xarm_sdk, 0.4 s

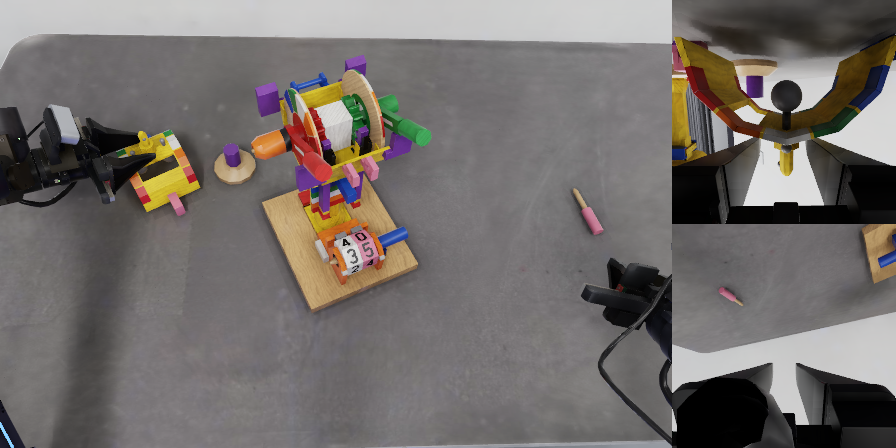R 234 -312 232, 82 0 -57, 13 97 18, 20. L 503 284 84, 50 -82 -26, 85 52 1, 38. Camera 8 -2 700, 51 -2 -86, 0 -100 2
right.set_servo_cartesian([234.3, -311.6, 232.3, 162.2, 53.2, 158.1])
right.set_gripper_position(198)
left.set_servo_cartesian([502.6, 284.3, 84.3, 177.8, 75.2, 119.2])
left.set_gripper_position(369)

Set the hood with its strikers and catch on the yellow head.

right.set_servo_cartesian([234.4, -311.6, 232.2, 162.2, 53.3, 158.1])
right.set_gripper_position(206)
left.set_servo_cartesian([506.9, 281.1, 80.7, 178.8, 74.9, 121.0])
left.set_gripper_position(0)
